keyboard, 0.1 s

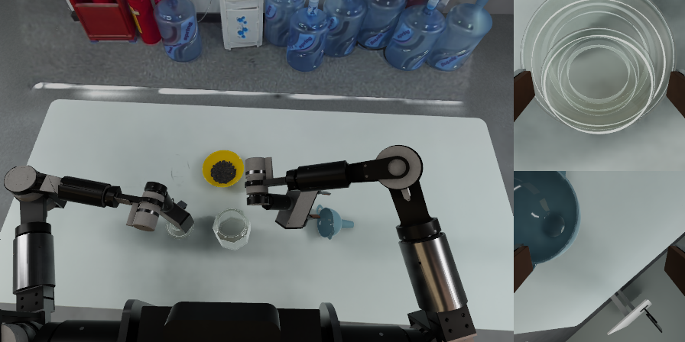R 207 1000 374, 69 69 22, 35 -58 73, 74. L -259 1114 348, 0 100 -1, 82 0 -58, 74. Camera 1162, 1 90 44, 100 -1 0

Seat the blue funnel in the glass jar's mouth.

R> a4 f5 k1 q1 l1
